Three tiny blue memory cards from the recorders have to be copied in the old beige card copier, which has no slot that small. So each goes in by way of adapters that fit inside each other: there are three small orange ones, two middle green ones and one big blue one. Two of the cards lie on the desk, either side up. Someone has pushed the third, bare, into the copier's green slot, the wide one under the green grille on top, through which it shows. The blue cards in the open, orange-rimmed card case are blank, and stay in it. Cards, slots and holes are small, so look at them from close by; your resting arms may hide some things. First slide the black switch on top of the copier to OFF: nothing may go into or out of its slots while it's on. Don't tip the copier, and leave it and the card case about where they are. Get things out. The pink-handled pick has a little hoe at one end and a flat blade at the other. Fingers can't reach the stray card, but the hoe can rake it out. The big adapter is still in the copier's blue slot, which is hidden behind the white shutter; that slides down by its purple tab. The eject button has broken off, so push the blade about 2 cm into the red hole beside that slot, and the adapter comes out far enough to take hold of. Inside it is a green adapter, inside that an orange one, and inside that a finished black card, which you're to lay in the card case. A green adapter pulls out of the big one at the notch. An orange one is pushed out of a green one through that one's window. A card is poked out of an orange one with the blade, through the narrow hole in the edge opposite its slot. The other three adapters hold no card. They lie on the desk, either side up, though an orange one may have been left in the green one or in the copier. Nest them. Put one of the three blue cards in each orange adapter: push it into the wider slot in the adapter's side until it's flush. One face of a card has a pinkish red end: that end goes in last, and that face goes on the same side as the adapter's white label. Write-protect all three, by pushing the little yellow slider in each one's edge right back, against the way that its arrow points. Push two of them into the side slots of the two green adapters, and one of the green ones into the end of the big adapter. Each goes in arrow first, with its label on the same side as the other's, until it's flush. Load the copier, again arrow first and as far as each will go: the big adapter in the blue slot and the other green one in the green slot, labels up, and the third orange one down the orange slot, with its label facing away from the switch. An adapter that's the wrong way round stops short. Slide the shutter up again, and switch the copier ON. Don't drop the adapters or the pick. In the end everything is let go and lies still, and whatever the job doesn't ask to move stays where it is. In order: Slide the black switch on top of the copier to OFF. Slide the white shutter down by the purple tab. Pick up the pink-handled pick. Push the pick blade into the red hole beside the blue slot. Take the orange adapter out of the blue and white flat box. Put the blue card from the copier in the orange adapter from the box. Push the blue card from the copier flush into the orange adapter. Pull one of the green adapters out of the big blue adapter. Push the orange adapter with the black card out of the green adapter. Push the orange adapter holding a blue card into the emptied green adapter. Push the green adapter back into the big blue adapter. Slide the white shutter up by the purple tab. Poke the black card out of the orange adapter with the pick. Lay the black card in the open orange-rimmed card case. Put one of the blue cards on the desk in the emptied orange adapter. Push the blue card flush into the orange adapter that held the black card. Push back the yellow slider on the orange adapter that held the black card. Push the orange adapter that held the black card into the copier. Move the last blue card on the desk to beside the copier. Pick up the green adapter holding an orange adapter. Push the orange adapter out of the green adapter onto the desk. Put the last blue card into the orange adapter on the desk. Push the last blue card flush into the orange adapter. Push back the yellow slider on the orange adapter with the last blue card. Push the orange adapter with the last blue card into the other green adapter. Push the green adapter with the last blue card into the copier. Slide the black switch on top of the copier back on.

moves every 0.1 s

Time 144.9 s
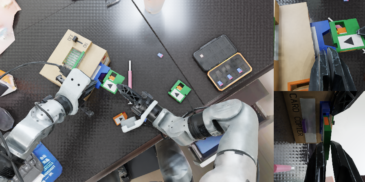C578 R484660286421499561500400499008e550626260 L469657288548562561577503436000e426615221

R509499488500493497492 L496478492496499501500
R496494483499481494492 L499474489497511503500
R486491483499472491492 L503477484497523505500
R480490479498463485492 L500486478496533509500
R479493474497458481492 L497493476495537512500
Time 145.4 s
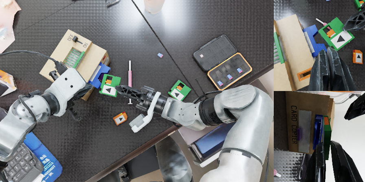C578 R483655284408507538489401493008e553615265 L469647283556568548561505421000e424606220

R482495474497460481492 L496500480495533511500
R486499476496464482492 L497505484496528510500
R492502483496474486492 L500513491497516506500
R495501489498481489492 L501517497498508503500
R498502494498490494492 L501514500
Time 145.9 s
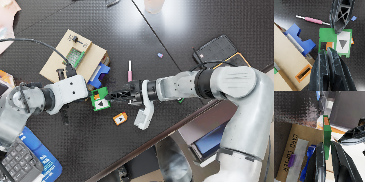C578 R477652275405529490472405485008e547601271 L469648278561576524529507404000e425604223

R498501498499496497492 L500509500
L498504499
R498499501 L499504498
R498499501 L499504498
R498499501 L499504499
R498499501 L499504499
R498499501 L499504499
R498499501 L499504499
R498499501 L499504499
R498499501 L499504499
R498499501 L499503498
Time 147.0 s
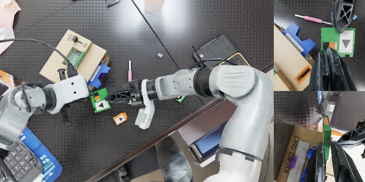C578 R477653275406531488471406485008e546601271 L469649278561576523528506404000e425604224

R498499501 L499503499
R498499501 L500502499
R498499501
R498499501
R499499501
R499499501
R499499501
R499499502
R499499502
R499499501
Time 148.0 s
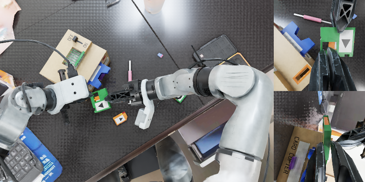C578 R477653275406531488471406484008e546601271 L469650277561576523528506404000e425604224

R499499501
R499499501
R499499501
R499498501 L501502500501499500500
R499499501 L503505500
R499499501 L504506500502499500500
L504506500
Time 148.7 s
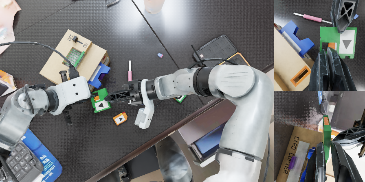C578 R477653275406531487471406484008e546601271 L469652277561576524530506405000e425605224

L503503499
L502501500
hold
hold
hold
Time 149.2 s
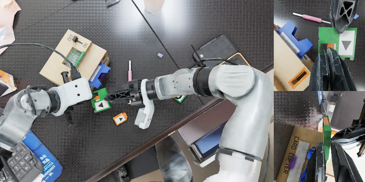C578 R477653275406531488471406484008e546601271 L470652277561576524530507405000e426606224

L501501501501501501500
L501503501501502501500
L501504502
L501504503
L500504503
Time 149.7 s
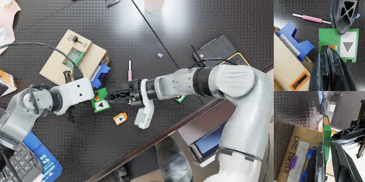C578 R477653275406532488470406485008e546601271 L471653278560576524528508404000e426606224

L500505503
L499503502
L499502502
L498501501
L498501501
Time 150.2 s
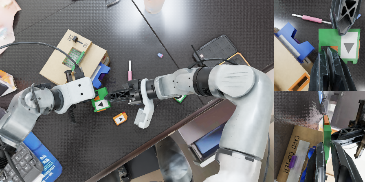C578 R477653275406532488470406484008e546601271 L471654278561576523527508404000e427607225

L498501501
L498501501
L498501501
L498501501
L498501501
L498501501
L498501501
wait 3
L499501499500499500514
L500501498500499500509
L500501497500499500507
R500499498 L499501497
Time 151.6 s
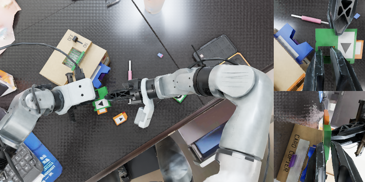C578 R477653276406532489470406484008e546600271 L472654278561576523527508404008e426607225

R500499498 L499500498
hold
hold
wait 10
R500499500499498495492 L497494498
R501498501497497490492 L495488497
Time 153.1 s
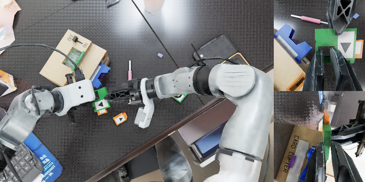C578 R477652275406533488470406484008e546600271 L471654277561575524527508404008e426607224

R503498501494495480492 L495486496499495497500
R508500503491494471492 L497486496499490493500
R512501505489493461492 L502491496499481486529
R515502505486492455492 L507495494498474481529
R516500509487493452492 L513496492498471475518
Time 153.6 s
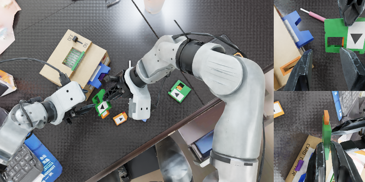C578 R478649273436569466431429487008e534588272 L468653275562569539553501415035e423607216

R516496513488494452492 L518492493499470472500
R518492518495503460492 L518491495500469472500
R517487525504510470492 L518489497501469472500
R517498524514521490492 L516489498501471474500
R514510520520528509492e539454491 L515489499501474476500
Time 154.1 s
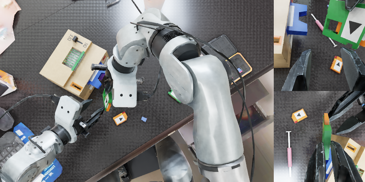C578 R482645278461586468409459501008e523584270 L472655272556549567582475449037e422615206

R520520517527528520492e555466492 L514490502501478480500
R513523512529525525492 L515492504501481482500
R506517511530523527492 L514495508502489488500
R508514513530524527492 L513497510502495492500
R508511514527523525492e526546509 L516492507503502493500
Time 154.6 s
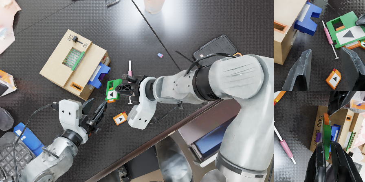C578 R486652281425564519438423512008e541581269 L474657275544543579588463471037e424622205

R507507514526520522492e521556508 L518489501503504494500
R503499515521515517492 L511490499502503496500
R502497514517510511492 L508494497501502497500
R502498510511506504492 L508494497501502497500
R504503506506503499492 L508494497501502497500
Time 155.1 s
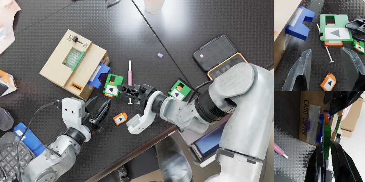C578 R486652283418538543460409504008e546597271 L476656276546541579587461469037e425623206

R504504504503502497492 L508494497501503497500
R506507503500502496492 L508494497501503497500
R506508503500502496492 L508494497501503497500
R506509502500501496492 L507494497501502497500
R507509503500501496492 L507494497501502497500
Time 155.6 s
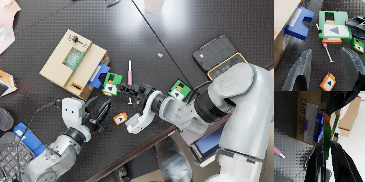C578 R485651284418536544461408502008e545597271 L476656276546540579587461469037e425623206

R507508503500502495492 L507494497501502497500
R507509503500502495492 L507494497501502497500
R507509503500502495492 L507494497501502497500
R507509503500502495492 L506496498501502497500
R507509503500502495492 L504498498
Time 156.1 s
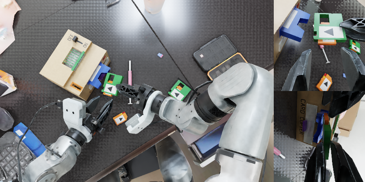C578 R485651283418536544461408502008e545597271 L477655276548538579586460467037e425623206

R507509503500502495492 L502500499
R507509503500502495492
R507509503500502495492
R505507503500501496492
R504504502
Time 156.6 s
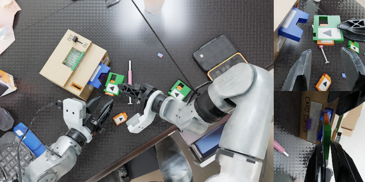C578 R486653284420539545458409503008e546597271 L478655275549538578585459467037e425623206

R502503501
hold
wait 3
L503503503499499501500
L506505507
L506505509
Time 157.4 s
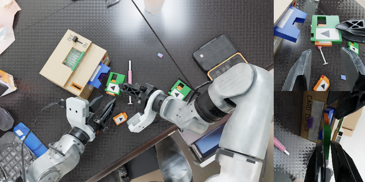C578 R487653284420539545457410502008e546597271 L480655277549538578585458467037e426625207

L503504509
L501502506
L500501503
hold
hold
hold
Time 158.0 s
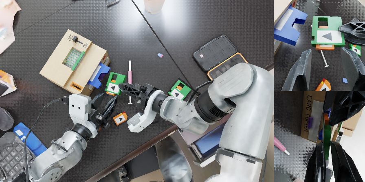C578 R487653284420539545457410502008e546597271 L480656278548539578585459468037e427626209

hold
hold
hold
L500500501501500500462
L500500500500500500462
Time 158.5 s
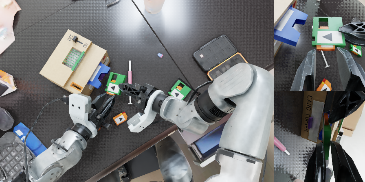C578 R487654284420539545457410502008e546597271 L480656279548539578586460468025e427626209

L500500500501500500476
L500499500500500500476
L500499500501500500476
hold
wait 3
L499500495
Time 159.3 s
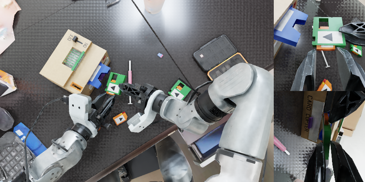C578 R487654284420539545457410503008e546597271 L480657279548539579586460468024e427626208

L497501491
L496501487
L496502486
L496502485
L496502485
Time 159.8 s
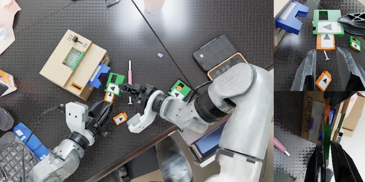C578 R487654284420539545457410503008e546598271 L478657273548538579586460468024e425624204

L495500485
L494499485
L496499490
L500498495
L503499498
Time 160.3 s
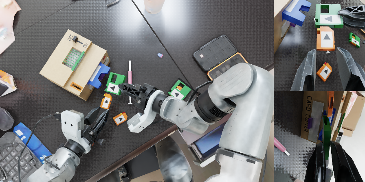C578 R487653284420539545457410502008e546598271 L476657269547539579586460468024e424622200

L502500498
L502500498
L502500498
L502501498
L501501498
L501501498
L501501498
L501501498
L501501498
L501501498
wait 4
R506501502 L500494500
R512502505 L500487500
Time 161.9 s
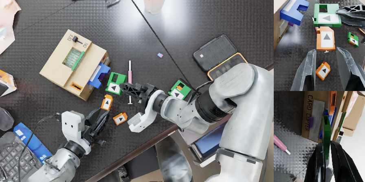C578 R487654284420540545457410503008e546597271 L477657269548538579586460467024e424622200

R522503509 L498496500500503508490
R526504512 L496507501501505515490
R525504511e522499490 L493530500503509524490
R519504507e520502490 L490547498503511530490
R509502503 L489549499503510528490
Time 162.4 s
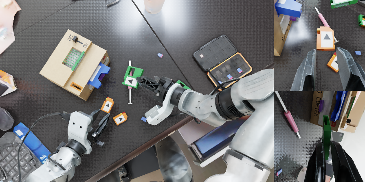C578 R498656289421540546457410504008e554596267 L475665268545549575589485456025e424622202

L490542499502508523490
R498500500 L493530500502504513490
L495522501501502507490
Re505504497 L497512502
Re505504497 L498506502
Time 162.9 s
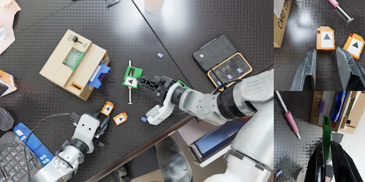C578 R498656289420540545457410503008e555596267 L473675267541555573587499451025e426626204

R498499501 L499502501
R498498502
hold
hold
hold
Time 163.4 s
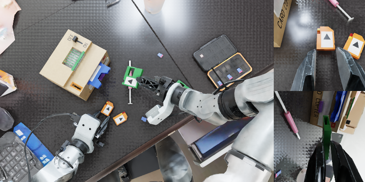C578 R498656289420540545457410503008e556597266 L473675267541555573587500451025e426626204

hold
hold
hold
hold
R506500495 L500502500
R512500490 L500504500
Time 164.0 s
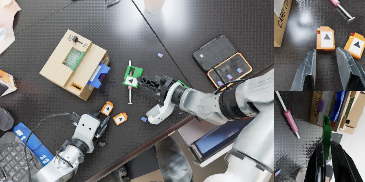C578 R499655289420539545457410502008e557596266 L473676268541555573587500451025e426626204

R516500485 L499506500
R516501484 L500506500
R510501488 L500504500
R504501493e507503495
R500501496e505503496 L500500500500500500514
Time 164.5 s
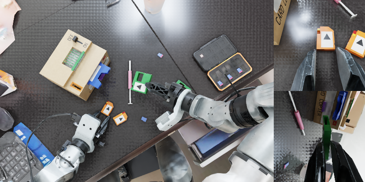C578 R504655285420539546457410502008e561596263 L473678268541555573587500451025e427627204

R499500498 L500500499500500500510
R497499498 L500500499500500500508
R500501498
R500501498
R500501498
R500501498 L500493500
R500501498 L500486500
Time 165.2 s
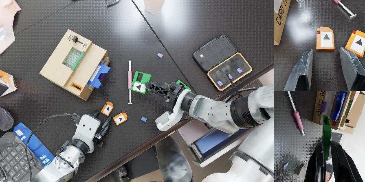C578 R504655285420539545457410502008e562596263 L473677267541555573587500451034e427626205

R500501498 L505477499497506502500
L511472499495511504500
L521482495489523509508
L529496490484531512508
L527507487483532513505
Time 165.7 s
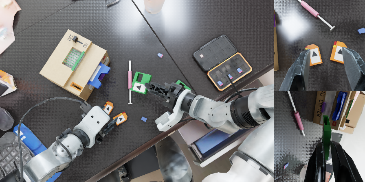C578 R504655285420539545457410502008e562596263 L481668267553566553568504427041e425619213

Re504503496 L522513485483529513500
Re505503496 L509517491488517509500
R499498501 L503519496493508506500
R497497502 L497514500498502503500
L498506502
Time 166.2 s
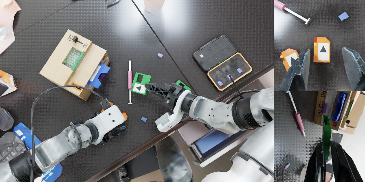C578 R504656285420539545457410503008e563597262 L485674263555577531551499414041e428619222

L498500503
L499499504
L499499503
L499498503
L499498503
L499498503
L499498503
L499498503
L499498503
L499498503
L499498503
L500498503
L500499503
hold
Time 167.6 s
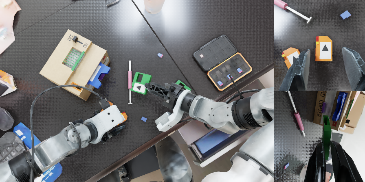C578 R504655285420539545457410503008e563597262 L485675264555577532551499414041e428619222

hold
L502499501
L502499501
L501499501
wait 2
L500503502
